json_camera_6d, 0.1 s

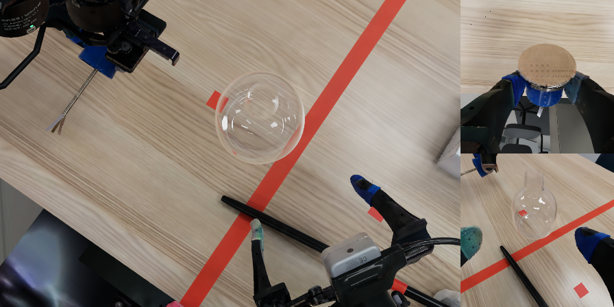R 71 47 691, -39 -81 44, 91 -40 7, 94. L -128 -104 763, -11 31 95, 85 52 -7, 39. Camera 818, 0 -17 -99
{"right": {"position": [0.071, 0.047, 0.691], "rotation": [-0.118, -0.433, -0.894, 0.914, -0.399, 0.072], "gripper": 0.094}, "left": {"position": [-0.128, -0.104, 0.763], "rotation": [0.514, -0.796, 0.319, 0.851, 0.520, -0.073], "gripper": 0.039}}

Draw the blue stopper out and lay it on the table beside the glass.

{"right": {"position": [0.072, 0.041, 0.682], "rotation": [-0.105, -0.408, -0.907, 0.915, -0.397, 0.073], "gripper": 0.095}, "left": {"position": [-0.124, -0.099, 0.794], "rotation": [0.436, -0.778, 0.451, 0.887, 0.456, -0.070], "gripper": 0.000}}
